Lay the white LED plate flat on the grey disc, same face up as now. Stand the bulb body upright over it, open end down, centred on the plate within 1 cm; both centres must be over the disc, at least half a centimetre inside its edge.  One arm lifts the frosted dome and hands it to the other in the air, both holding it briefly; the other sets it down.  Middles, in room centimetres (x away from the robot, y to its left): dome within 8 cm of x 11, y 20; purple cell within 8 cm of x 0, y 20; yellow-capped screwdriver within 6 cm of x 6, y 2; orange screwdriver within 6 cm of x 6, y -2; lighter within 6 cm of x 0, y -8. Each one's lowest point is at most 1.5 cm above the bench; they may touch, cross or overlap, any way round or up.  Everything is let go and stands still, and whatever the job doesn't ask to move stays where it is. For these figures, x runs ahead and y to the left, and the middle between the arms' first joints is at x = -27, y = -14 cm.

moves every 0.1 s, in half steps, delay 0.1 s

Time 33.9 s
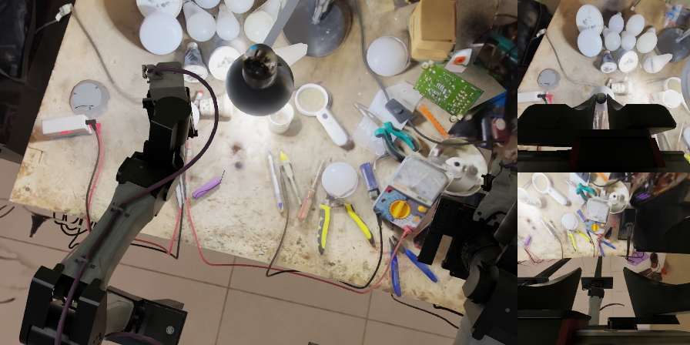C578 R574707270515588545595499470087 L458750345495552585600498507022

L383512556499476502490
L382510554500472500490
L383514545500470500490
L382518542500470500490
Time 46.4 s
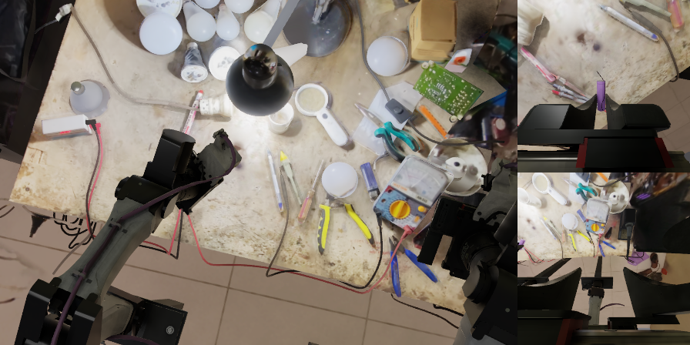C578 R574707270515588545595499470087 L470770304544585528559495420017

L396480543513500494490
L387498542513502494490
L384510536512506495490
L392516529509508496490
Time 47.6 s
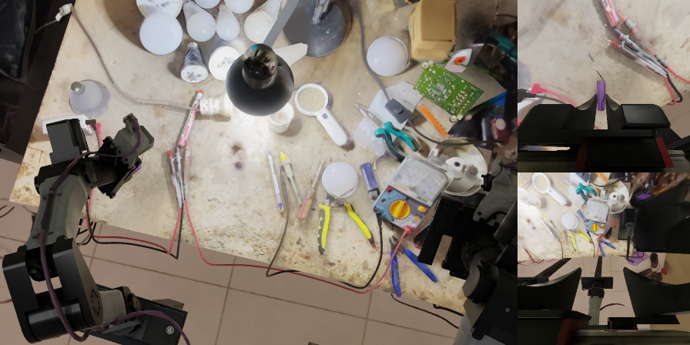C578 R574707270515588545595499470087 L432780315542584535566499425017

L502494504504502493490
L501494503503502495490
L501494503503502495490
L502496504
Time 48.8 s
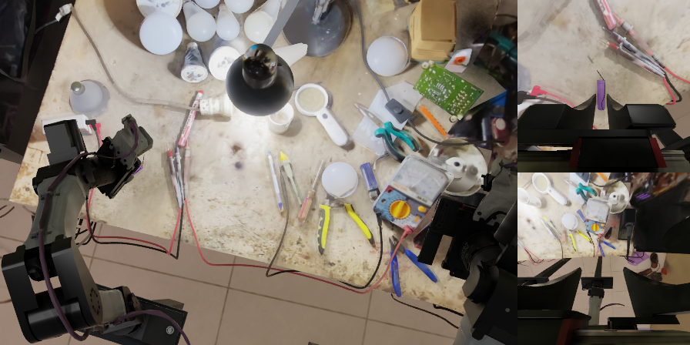C578 R574707270515588545595499470087 L432780315545582536565498424031

hold
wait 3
R490516513500494500500 L500478500
R480530526498488499500 L500456500
R460558544497478501500 L496420502
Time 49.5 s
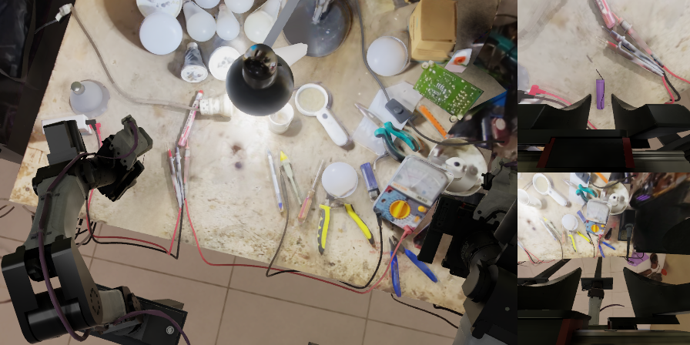C578 R574708272514588546596499471087 L433779313546582534565496424042

R447576555496470500500 L491388516510500503500
R439590559493466500500 L486388512514500504500
R434594561493464500500 L484404504514500504500
R436602565493464500500 L487440502510500503500
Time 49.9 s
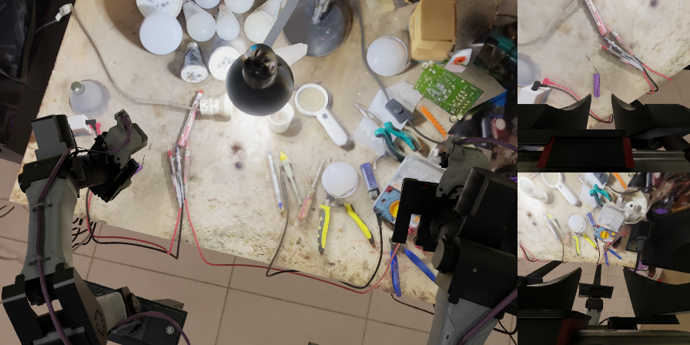C578 R566720282507588547599499486087 L432766311546582533565495424042

R435610566490462501500 L491464511508500502500
R435616564487462502500 L495478513506500501500
R433614563488460500500 L496482511
R433614563490460501500 L496482511506500501500
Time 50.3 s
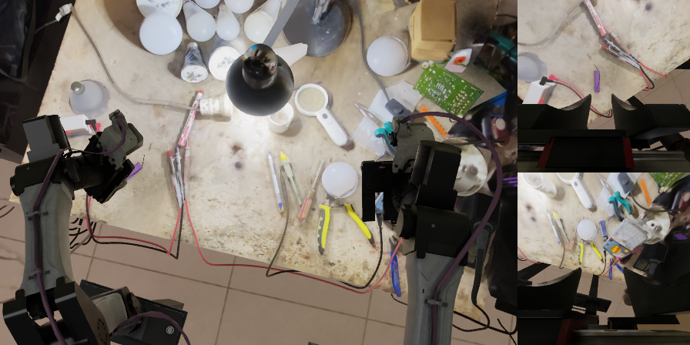C578 R556737295499589546600498505087 L432762310545582534565496424042

R434616561490458501500 L496482511506500501500
R437612556490460501500 L497486510
R437610551490462501500 L497490505
R447590538492468502500 L498494503
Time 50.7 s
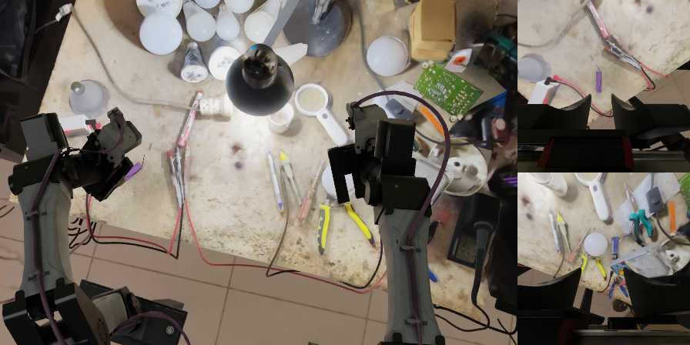C578 R547754307491590543597498524087 L431760311545582536565498424042

R456574527492472502500
R473542514495482501500
R482520508499488502500
R486504508502492501500
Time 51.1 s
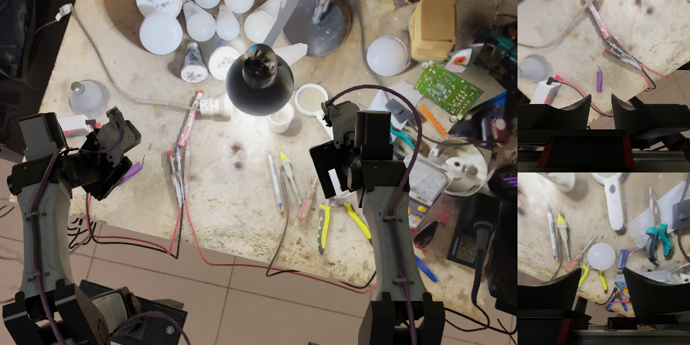C578 R542765311486592537594500535087 L431760312545582536565498424042

R487502506501492503500
R488502505501494503500
R488502505501494503500
R490502506
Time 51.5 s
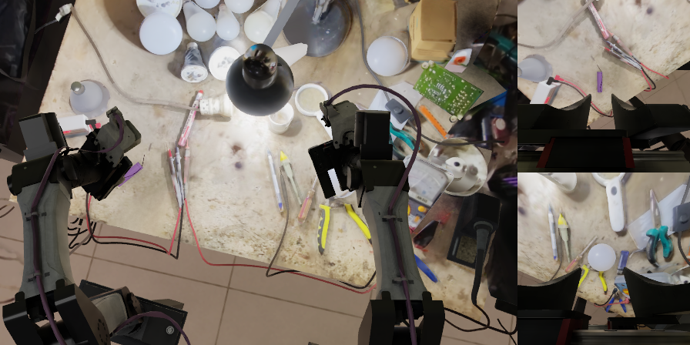C578 R541765311486592538593500536087 L431760312545582536565498424042

R492502505
R497500505
R500496504
R500494504
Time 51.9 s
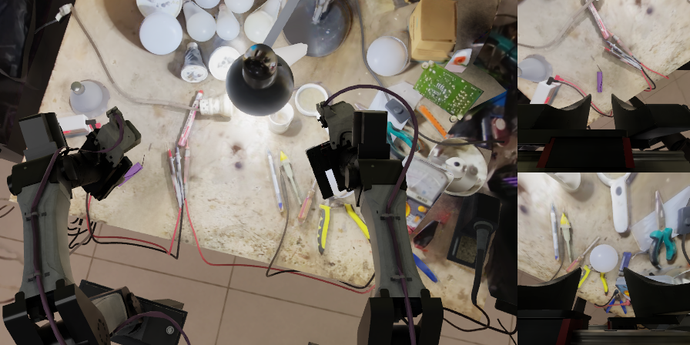C578 R540766311484592537593501538087 L431760312545582536565498424042

R500496504
R500496504
hold
hold
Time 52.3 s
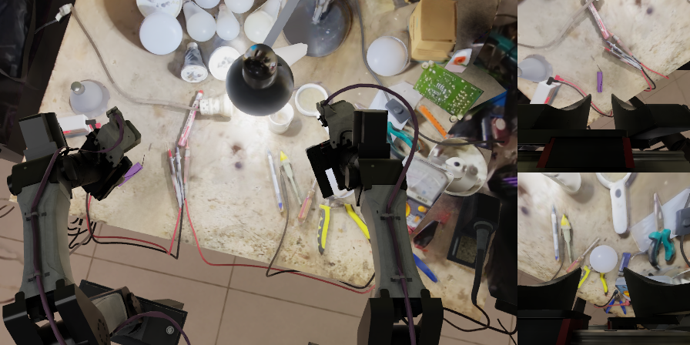C578 R540765311484591537593501538087 L431760312545582536565498424042

hold
hold
R501516498
R503532499
R502552492
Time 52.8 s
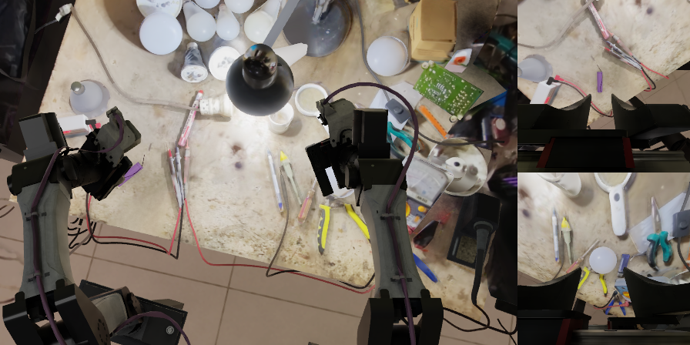C578 R540765313484590540593500538087 L431760312545582536565498424042

R503570479491500499500
R504580470487500499500
R503580472488500500500
R503570472488500500500
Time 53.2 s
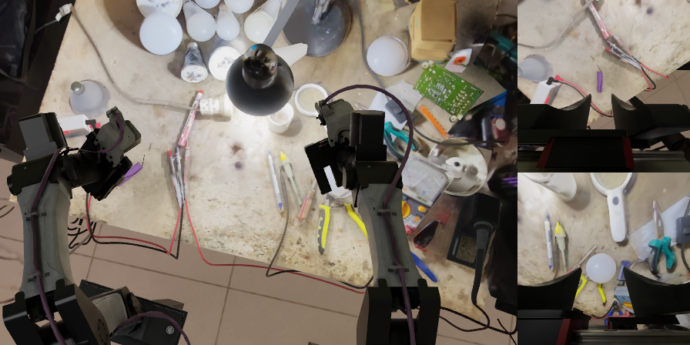C578 R540772315484589542593499538087 L431760312545582536565498424042

R504564470488500500500
R503548472491500499500
R505534473491500499500
R505526473491500499500
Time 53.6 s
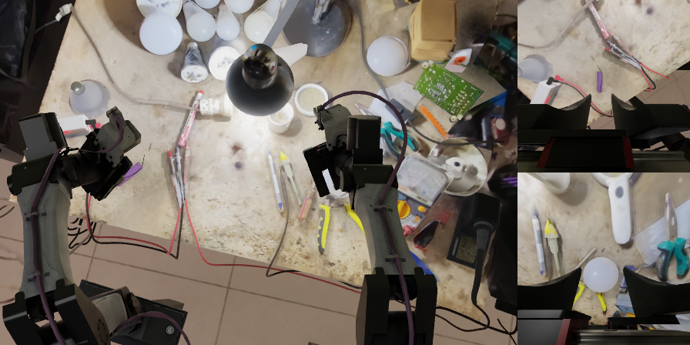C578 R540778315484590541593499538087 L431760312545582536565498424042

R504524474491500499500
R504524474491500499500
R504524474491500499500
R503522476491500499500
R504522477491500499500
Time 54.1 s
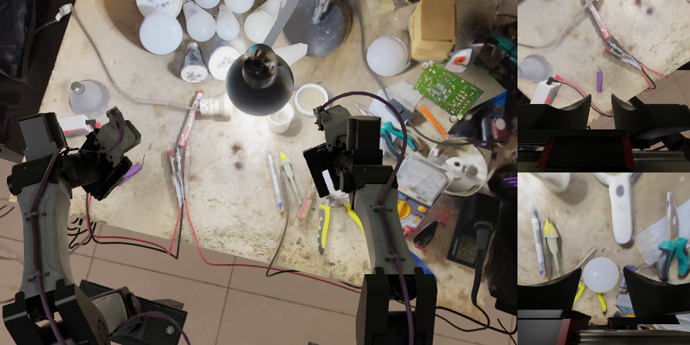C578 R540778314484590541593499538087 L431760312545582536565498424042

R504522477491500499500
R503520476491500499500
R502520478491500499500
R502520478493500500500
R502518478493500500500
R502518478491500499500
R502518478491500499500
R501518479492500498500
R501518479492500498500
R501518479492500498500
R502518480492500498500
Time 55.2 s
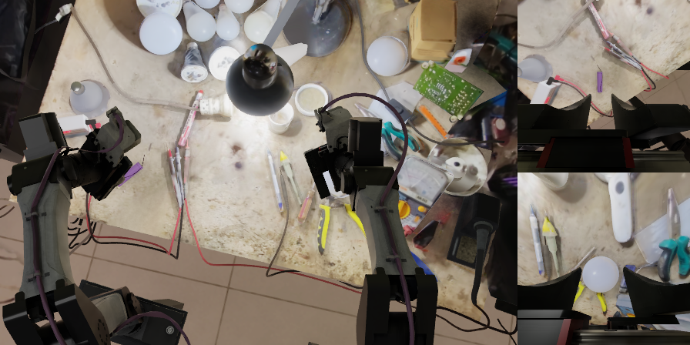C578 R541779314484590541593500538087 L431760312545582536565498424042

R500518481492500498500
R500506496
R500492507
R502492508
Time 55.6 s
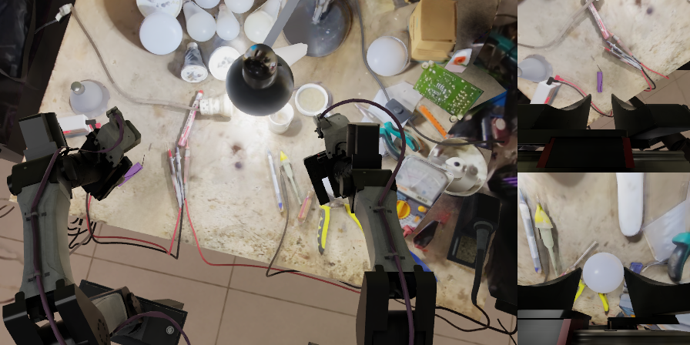C578 R541782310484592536592501538087 L431760312545582536565498424042

R502492508
R502492508
R500492507
R500492507
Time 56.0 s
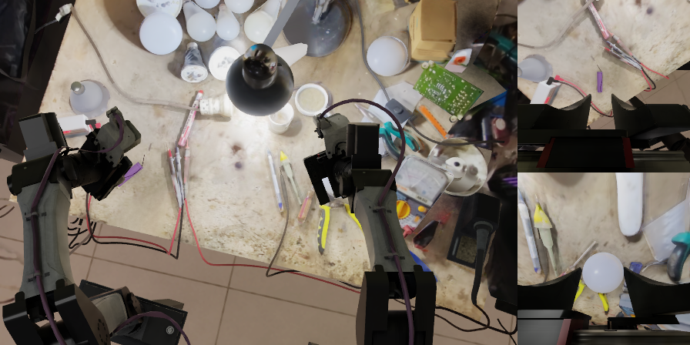C578 R541782310485592536593500538087 L431760312545582536565498424042

R500492507
R500492507
R500492507
R500492507503500502492
R500492507503500502492
R500494504502500501484
R500494504502500501484
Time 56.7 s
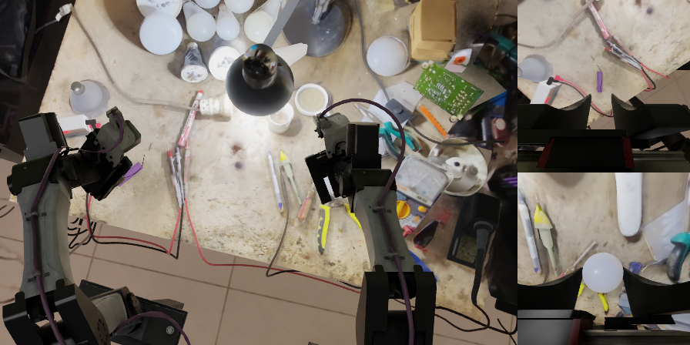C578 R541782311485592537593500538077 L431760312545582536565498424042

R500496504502500501484
R499498502502500501484
R499498502502500501492
R499498502502500501492
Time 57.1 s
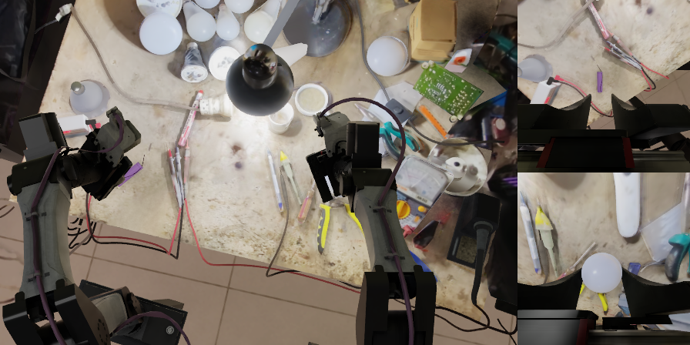C578 R541781311485592537593500538075 L431760312545582536565498424042

R499498502502500501492
hold
hold
hold
hold
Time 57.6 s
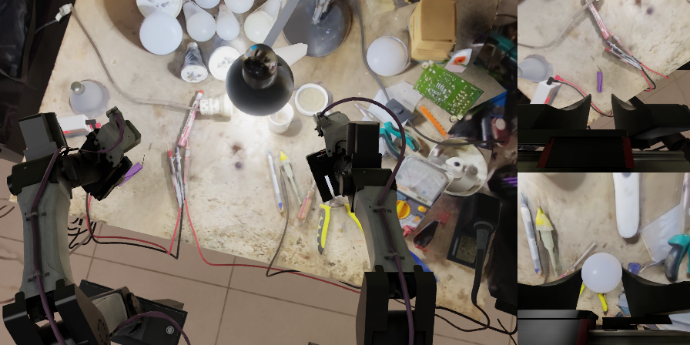C578 R541781311485591538593500538075 L431760312545582536565498424042

hold
R499476497 L510496499490496497500
R501454498 L522492499482490494500
R486430501502502504490 L538488502467480490500
R472408512511504509490 L553492501451472485500
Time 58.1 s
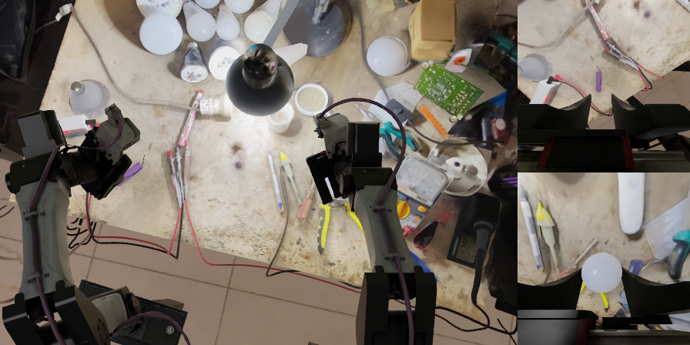C578 R541780309484593534593502538075 L432757312546582535566494425042

R455414513521512527490 L560494501439464485500
R443434510526518543490 L563492500436458486500
R430456496522524557490 L564492501436456486500
R423478473514526564490 L566492499435454485500
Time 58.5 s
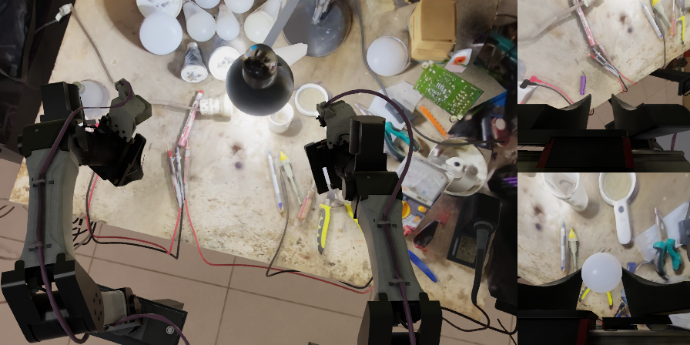C578 R535766315475583550594507534075 L442753312550585517574468441042

R412482469509526568490 L567492500433456484500
R405474467508526570490 L572492500434456482500
R398466468509524571490 L576490501434456482540
R395466466507524571490 L579488500432458481540
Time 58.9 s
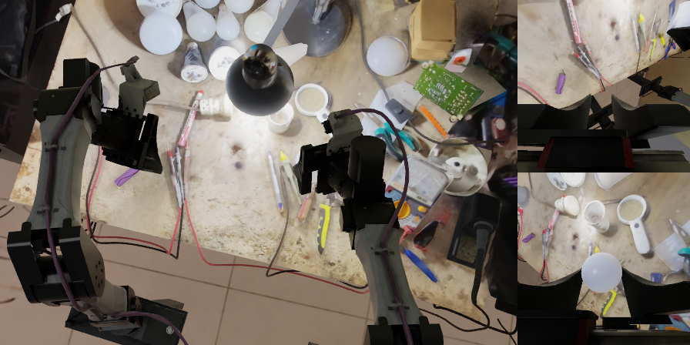C578 R523761316459562567591531527075 L451751312555584500580447470050

R409474465504524572490 L580488503432458481529
R424482467501526570490 L580490503433458479507
R435488469499526569490 L581490501433458479500
R436488474499528569490 L582488499431458480500
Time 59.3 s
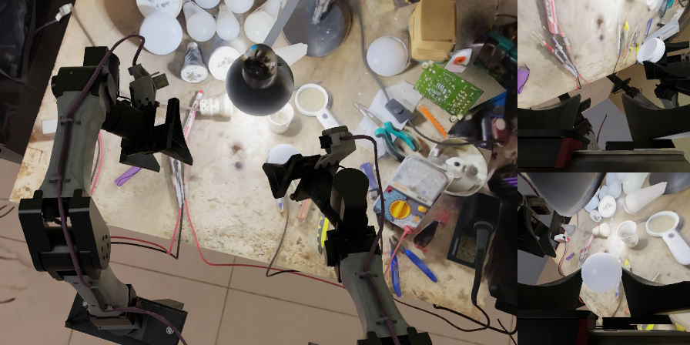C578 R508752314448533579577557528075 L462748312564575486576436505086

R441490479498528566490 L583488500431458480500
R446506485495530564490 L582488502429460479500
R461528491486528555490 L582488502429460479500
R476534497484528544490 L581488501427460478500
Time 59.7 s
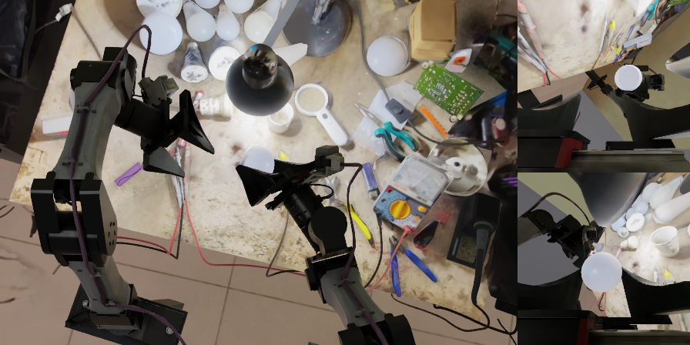C578 R495742311447502585556576533075 L473745313575563479565435539086

R496534502484522528490 L570492499436466483500
R510534503485518514490 L557500494439472485500
R515536502485514505490 L537510492452482490500
R513536498487510502490 L524516491465490496500
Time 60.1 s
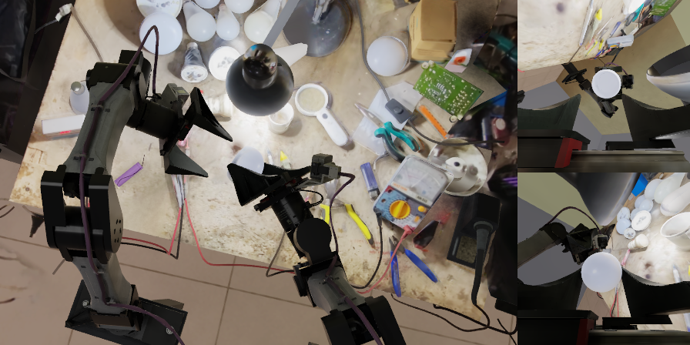C578 R492742312453497588546584528075 L482741314584550478551442563086

R509536496488508500490 L515520490476494497500
R508536495488506500490 L512522488481498500500
R505530496491504499490 L511524486481500500500
R504518498494502499490 L510522487484502500500
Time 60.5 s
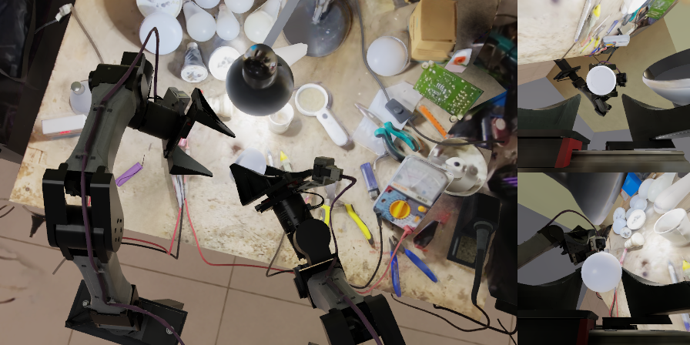C578 R493745312455499589546586524075 L483741314586547478548445569086

R501508498 L509520489487502499500
L504514493493500500500
L502506497
hold
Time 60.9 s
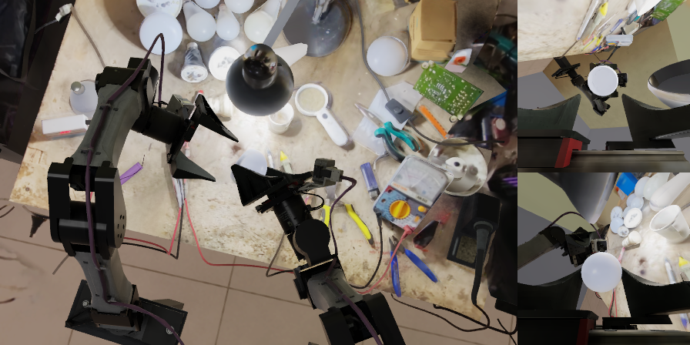C578 R494746312456501590546586522075 L485744313585545475548450572086

hold
hold
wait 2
L518504492
L539508486
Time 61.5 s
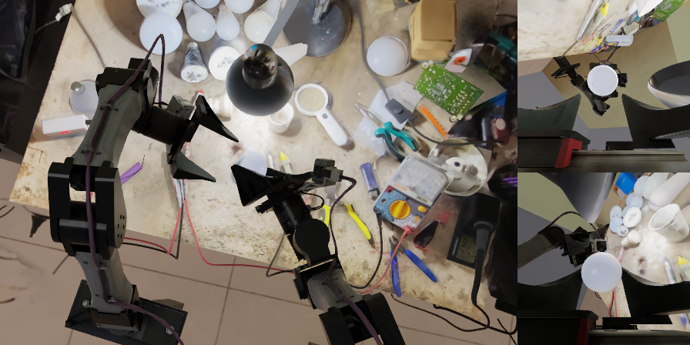C578 R494747311456502590547586521075 L485744313585546475548449572086

L551508477
L554500476
L548494482
L541494485496496500500
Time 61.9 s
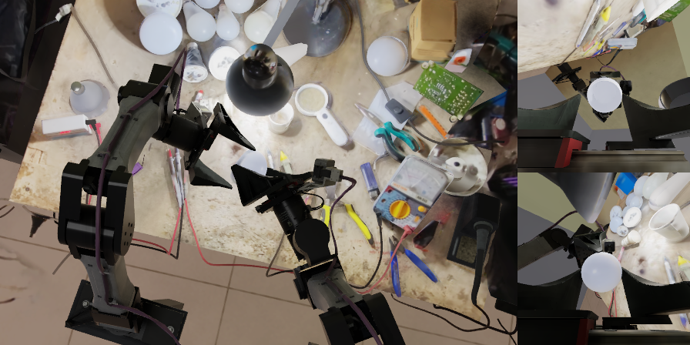C578 R494747311456502590547586521075 L493750310585546474550448570086

L525490489495496501500
L510484494496496500500
L500480500
L499478502
